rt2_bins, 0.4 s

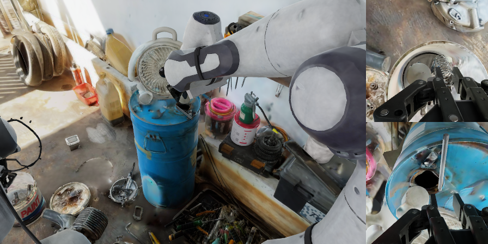R 623 -26 610, 31 15 -94, -52 85 -4, 28. L 488 707 229, -31 8 -95, -2 100 9, 20. Camera -110 5 1150, 74 -4 -67, -3 -100 2

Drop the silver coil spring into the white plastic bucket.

0 128 129 128 128 128 127 174 128 128 110 128 129 128 255
